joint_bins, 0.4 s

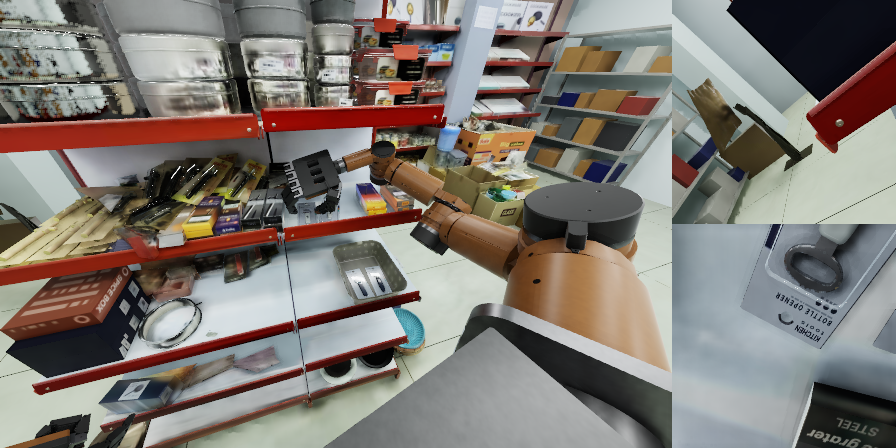R joints 165 -60 58 39 -66 63 -104, 738 -269 25, 39 -18 -90, -66 -74 -14, 68, tips -95 -70 152, -115 -139 154, -91 -159 152, -37 -90 42, -19 -109 35. L joints -74 -79 -148 83 -71 -107 9, 576 519 -345, 87 33 -38, 31 -94 -10, 151, tips -95 46 167, -183 208 114, -159 232 111, -37 91 42, -19 109 34. Torso joints 521. Base. Head -29 34. Camera 82 -26 426, 73 -39 -56, -48 -88 0

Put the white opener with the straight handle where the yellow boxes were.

126 133 126 139 126 123 148 69 128 124 124 142 146 125 143 148 126 128 128 128 128 128 128 128 128 128 128 128 128 128 255 128 128 128 128 128 128 128 128 128 128 128 128 128 128 128 128 128 128 128 128 128
